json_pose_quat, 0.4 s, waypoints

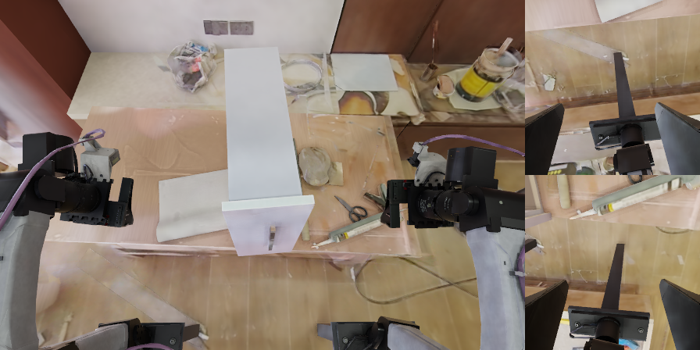R 264 -334 363, 41 9 -91, 4 -100 -8, 87. L 261 337 377, 32 -6 -95, -12 -99 2, 87. Camera 63 0 977, 45 -1 -89, 0 -100 1
{"right": {"position": [0.264, -0.334, 0.363], "rotation": [0.044, -0.977, -0.013, -0.209], "gripper": 0.087}, "left": {"position": [0.261, 0.337, 0.377], "rotation": [0.021, 0.985, -0.059, 0.163], "gripper": 0.087}}

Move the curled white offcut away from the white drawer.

{"right": {"position": [0.282, -0.262, 0.238], "rotation": [0.202, -0.908, -0.171, -0.325]}, "left": {"position": [0.285, 0.300, 0.257], "rotation": [0.061, 0.938, -0.316, 0.126]}}
